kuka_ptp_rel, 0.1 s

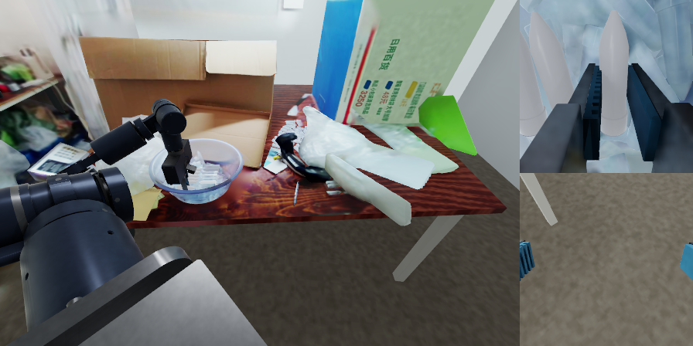R joints 111 -91 72 77 -10 -51 -157, 639 -403 -68, 75 1 -67, -1 -100 -2, 92. L joints -76 -29 66 -113 -66 108 35, 344 694 65, 1 1 -100, -69 -72 -1, 14. Torso joints 454. Base. Head 47 40. Camera 127 57 640, 53 56 -64, 73 -68 1

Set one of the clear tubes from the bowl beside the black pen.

R: GRIP(91.6)
L: PTP_REL {A1 -0.85, A2 0.86, A3 -0.34, A4 -0.05, A5 -1.26, A6 1.22, A7 -0.54}
L: GRIP(7.3)
